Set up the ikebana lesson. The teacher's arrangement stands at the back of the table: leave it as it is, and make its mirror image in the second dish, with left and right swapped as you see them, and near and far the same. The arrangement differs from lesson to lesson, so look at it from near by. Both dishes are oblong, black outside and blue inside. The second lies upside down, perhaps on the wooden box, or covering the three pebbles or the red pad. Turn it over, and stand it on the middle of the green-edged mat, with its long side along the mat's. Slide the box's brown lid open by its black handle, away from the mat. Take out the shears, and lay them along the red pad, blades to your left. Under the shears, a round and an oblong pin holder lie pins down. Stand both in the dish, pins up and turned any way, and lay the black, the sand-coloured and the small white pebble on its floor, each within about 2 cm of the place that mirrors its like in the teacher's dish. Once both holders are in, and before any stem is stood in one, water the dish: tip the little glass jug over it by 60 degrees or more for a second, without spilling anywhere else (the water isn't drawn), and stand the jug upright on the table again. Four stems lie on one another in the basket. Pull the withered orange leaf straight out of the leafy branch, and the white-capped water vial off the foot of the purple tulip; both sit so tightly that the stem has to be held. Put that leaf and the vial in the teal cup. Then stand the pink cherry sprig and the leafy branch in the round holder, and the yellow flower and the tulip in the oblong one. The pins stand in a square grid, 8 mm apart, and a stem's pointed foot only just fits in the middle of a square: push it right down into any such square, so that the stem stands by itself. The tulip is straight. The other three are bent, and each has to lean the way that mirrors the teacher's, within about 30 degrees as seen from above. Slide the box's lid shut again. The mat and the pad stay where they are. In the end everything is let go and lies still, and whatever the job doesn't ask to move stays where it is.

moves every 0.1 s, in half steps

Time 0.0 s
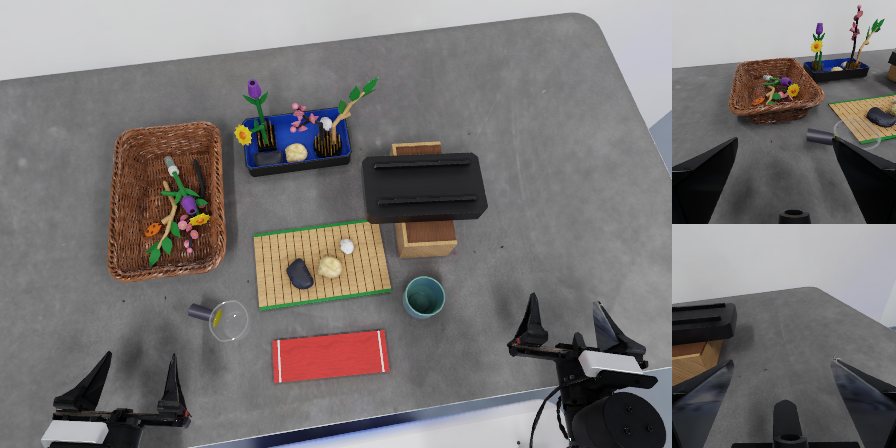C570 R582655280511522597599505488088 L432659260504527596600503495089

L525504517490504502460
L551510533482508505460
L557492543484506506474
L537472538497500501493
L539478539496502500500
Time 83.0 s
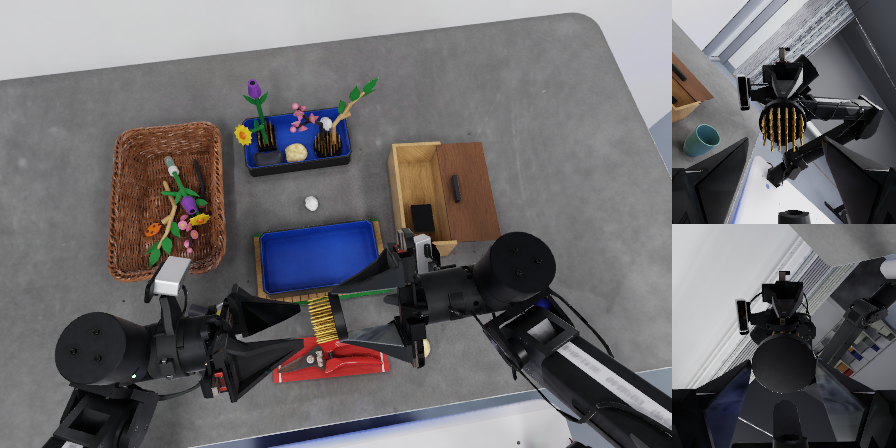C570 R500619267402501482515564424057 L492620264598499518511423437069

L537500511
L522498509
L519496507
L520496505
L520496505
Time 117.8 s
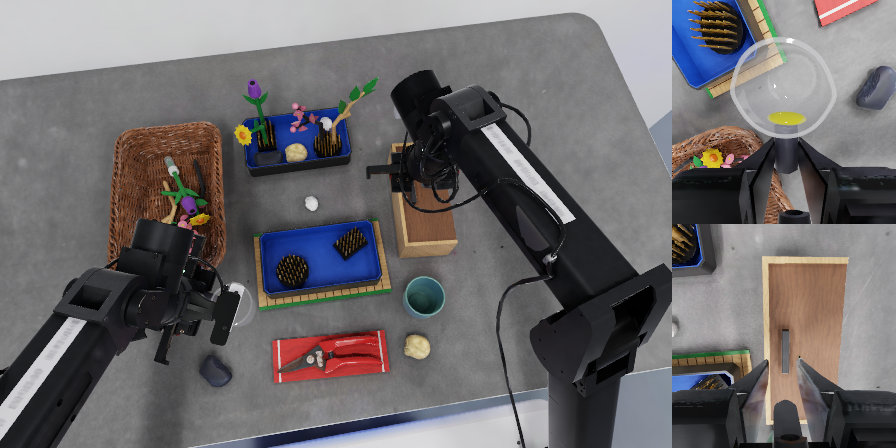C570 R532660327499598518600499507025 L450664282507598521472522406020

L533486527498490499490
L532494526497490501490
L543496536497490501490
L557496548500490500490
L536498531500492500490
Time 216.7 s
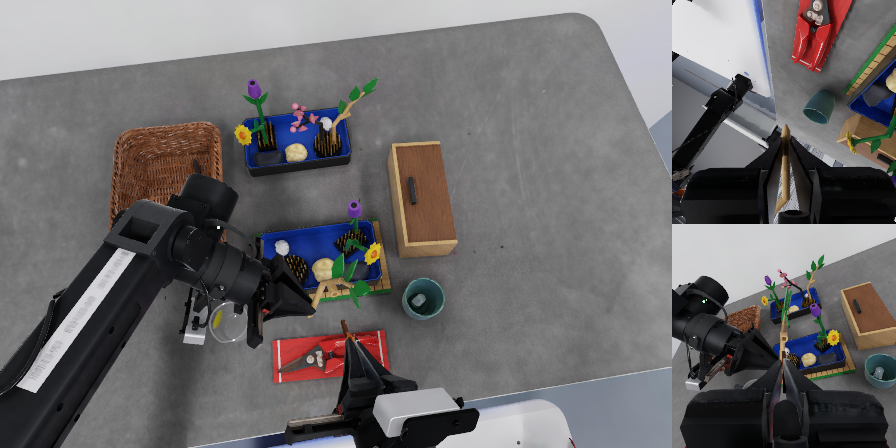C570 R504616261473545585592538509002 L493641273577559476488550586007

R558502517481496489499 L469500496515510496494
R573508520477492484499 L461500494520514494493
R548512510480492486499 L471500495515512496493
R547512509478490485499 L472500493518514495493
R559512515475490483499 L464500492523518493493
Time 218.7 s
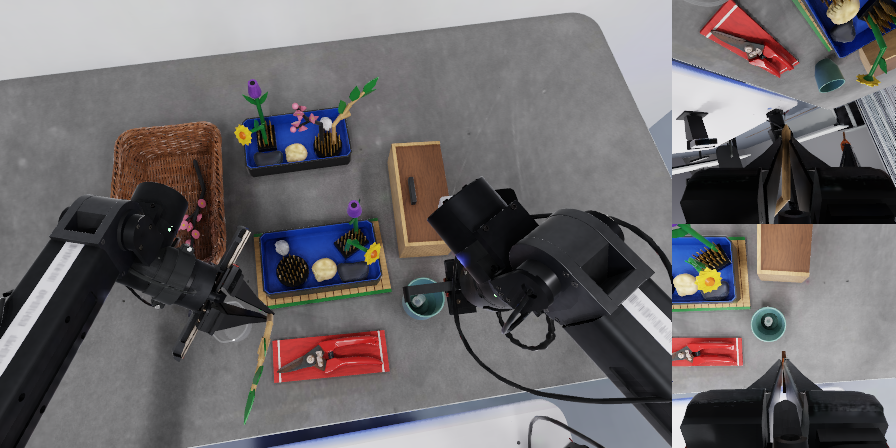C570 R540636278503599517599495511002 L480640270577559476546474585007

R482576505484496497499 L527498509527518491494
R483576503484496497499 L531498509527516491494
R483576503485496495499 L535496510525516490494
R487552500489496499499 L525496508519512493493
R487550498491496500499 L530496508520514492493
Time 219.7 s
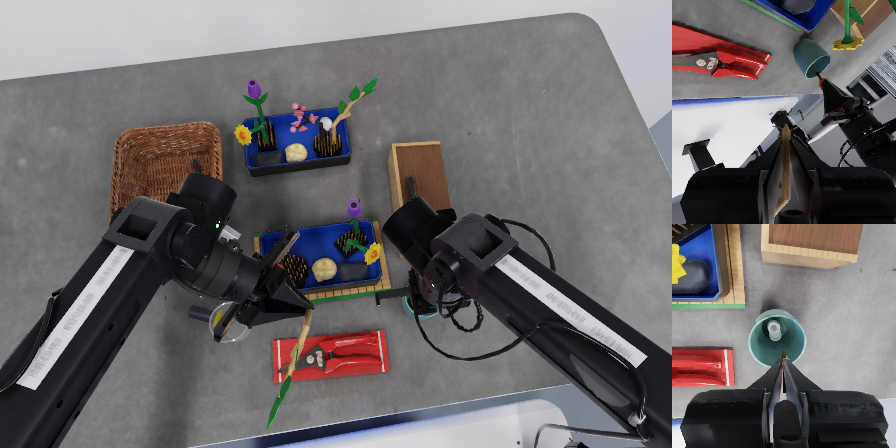C570 R536663280509600503598490515002 L492640272577560477558449563007

R499532493 L504496502
R498526495 L501496503
R498522495 L501496503
R498514495 L501496503
R498514495 L501496503
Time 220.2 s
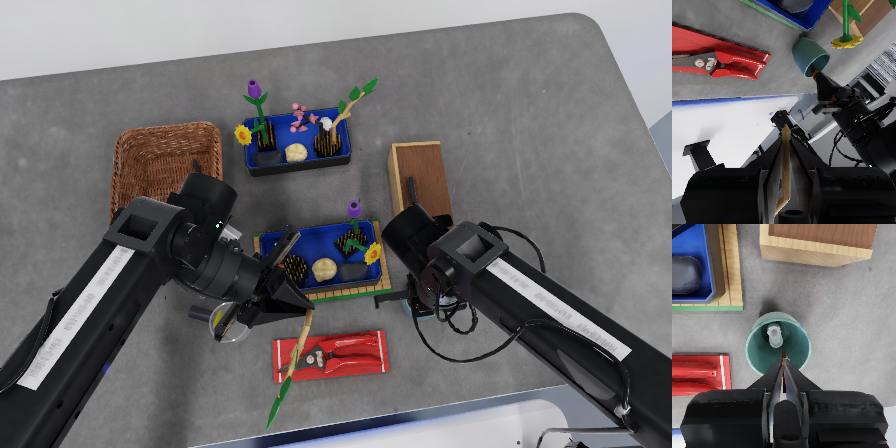C570 R536667280509600503598490515002 L493640272577559477559448562007

R498518495
R499520493
R499516493
R497510492
R497508492
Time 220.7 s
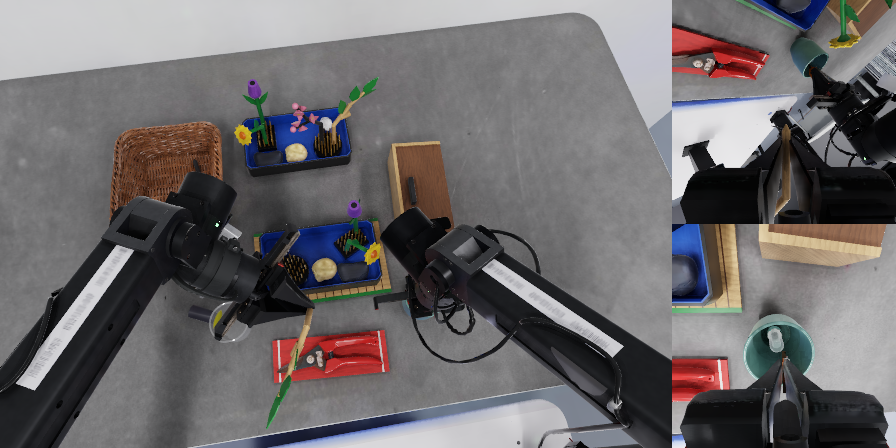C570 R536670280509600504598491515002 L493640272577559477558448562007

R499506493497500501514
R499506493497500501511
R499504493497500501507
R499502493
R498502495
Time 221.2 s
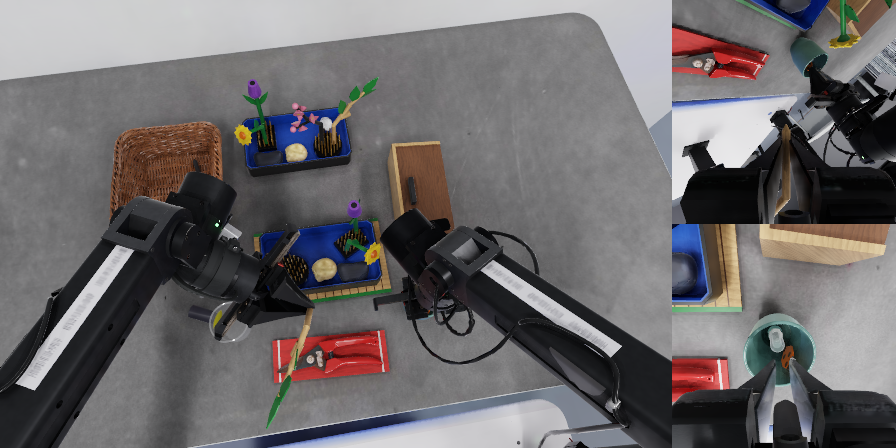C570 R536670280509600503598491515012 L493640272577559477558448562007

R498502495
hold
hold
hold
hold
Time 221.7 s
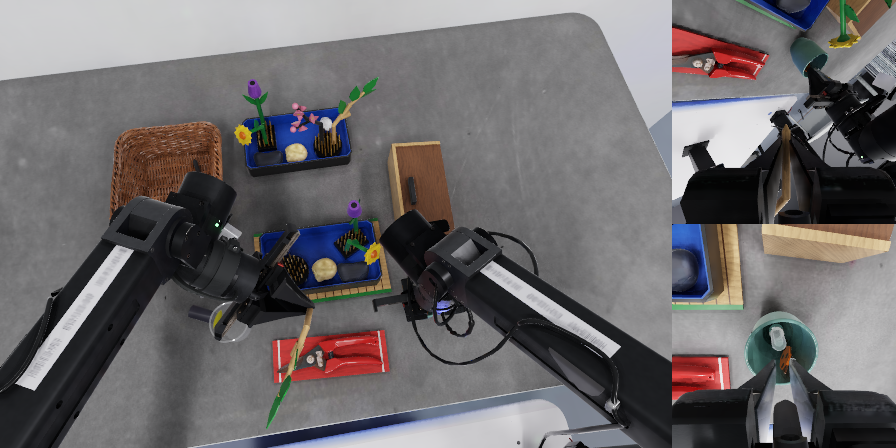C570 R536671280509600503598491515012 L493640272577559477558448562007

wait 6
R500470500
R500440500
R502444501
R498456495504494500512
R493458492512488503512
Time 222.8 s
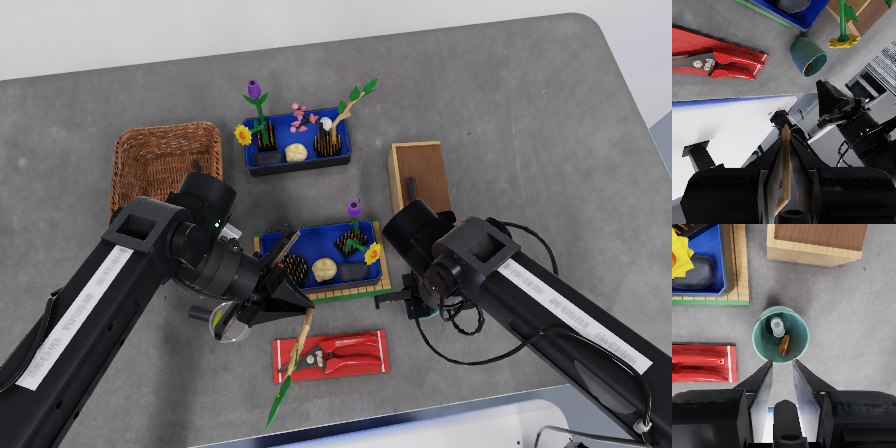C570 R535660279507600505598492517020 L493640272577559477558448562007

R482460491523480507506
R478472494530476506500
R474482494534474508500
R474480499536474508500
R471476499536474508500
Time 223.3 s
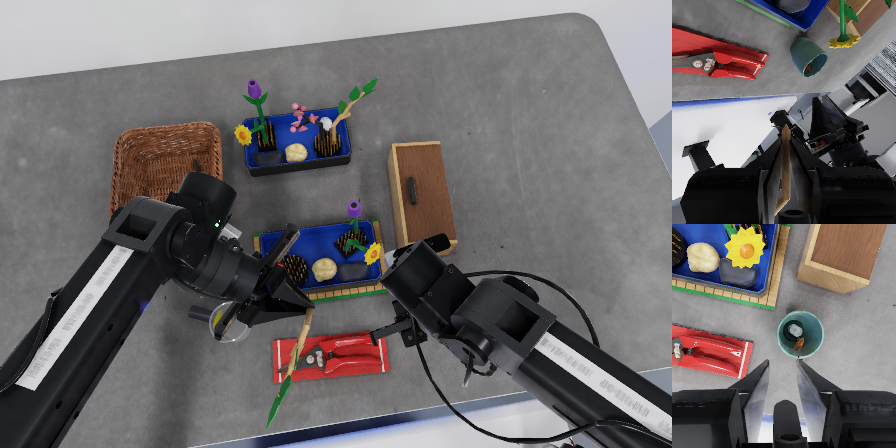C570 R530654275497596528593493535023 L493640272577559477558448562007

R470476501538474509500
R471478499538474509500
R470476501538474509500
R469474500538476509500
R470472499538476509500
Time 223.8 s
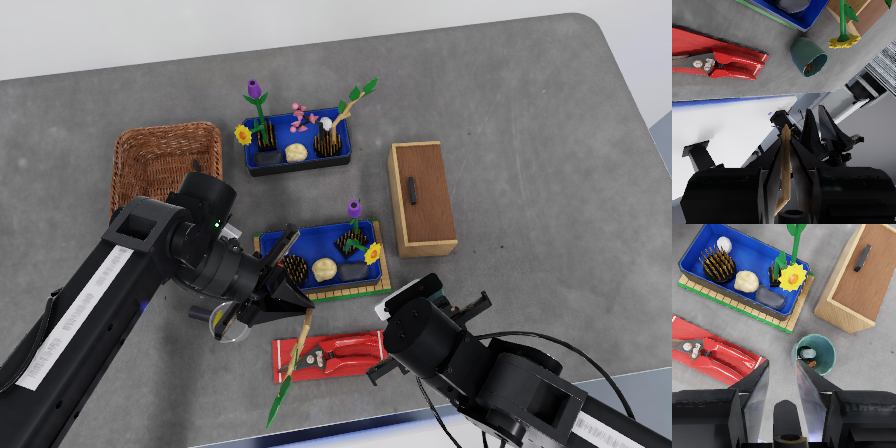C570 R524650273481584550584488552023 L493640272577559477558448562007

R468472498537474511500
R468470498537474511500
R468470498537474511500
R468468498539476512500
R466468497539476512500
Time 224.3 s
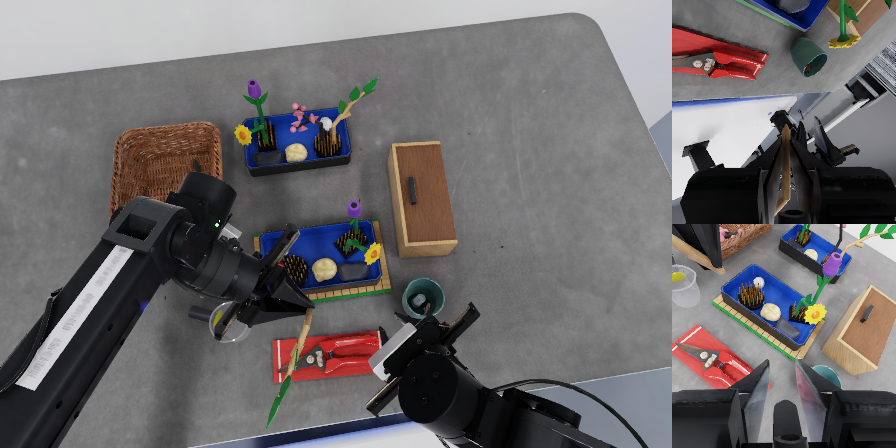C570 R517646270462567564572478565023 L493640272577559477558448562007

R467466495539474512500
R467464495538474514500
R467462495538474514500
R466462492538474514500
R467462491538474514500
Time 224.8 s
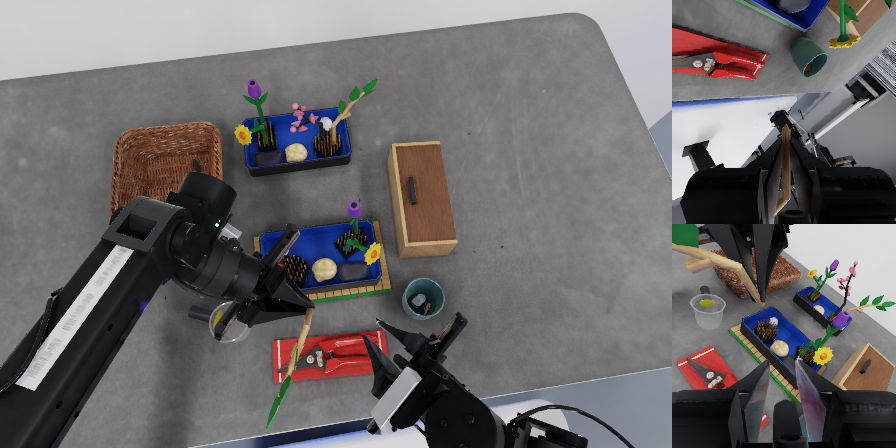C570 R511642267444546569561466572023 L493640272577559477558448562007

R465462490536474513500
R464460487536472513500
R466462488535474515500
R472466489531478513500
R476468490525482512500
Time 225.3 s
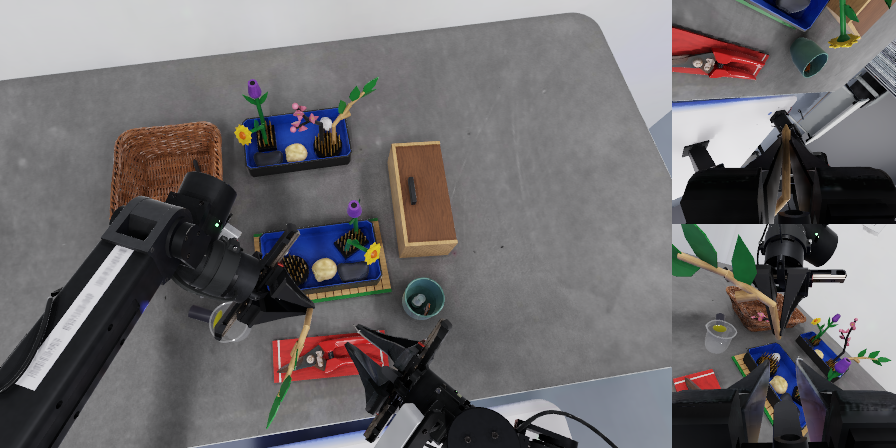C570 R505637265428525565549451572023 L493640272577559477558448562007

R485474495516488508500
R488478497513490506500
R487480494514490507500
R486480493516488508500
R486478493518486509500
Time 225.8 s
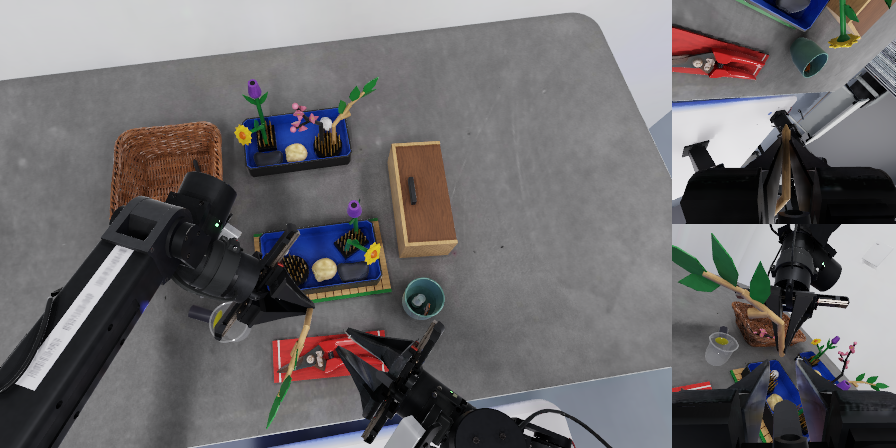C570 R501634263421514560544444570023 L493640272577559477558448562007

R487478494515488510500
R493482497510494507500
R496486500505498504500
R497490501
R497490501
R500490500
R500488500
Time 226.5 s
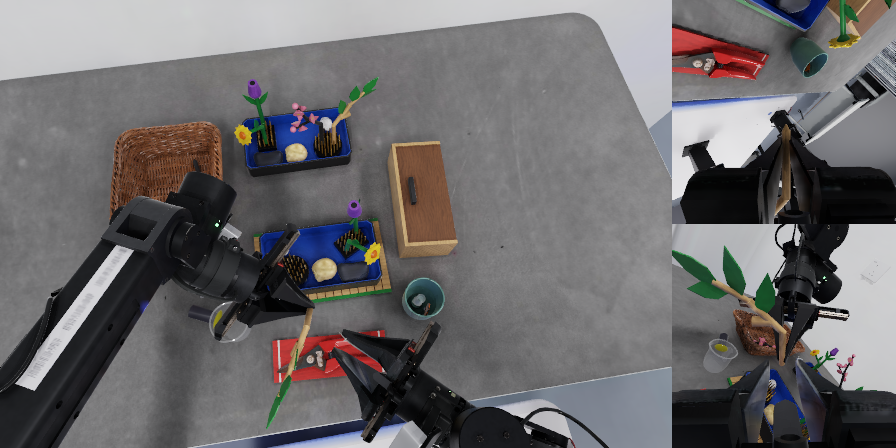C570 R500633263419510558542441569023 L493640272577559477558448562007

R497490501
R497494501
R500496500
hold
hold
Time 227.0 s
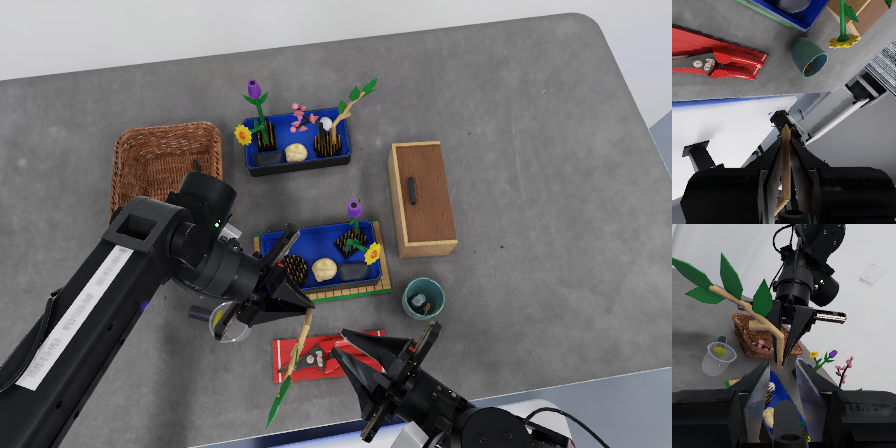C570 R500632263419509558543441569023 L493640272577559477558448562007

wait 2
R482504509501502503500
R467506517502504505500
R466502519503506508500
R480494513503506508500
R486490511502504505500
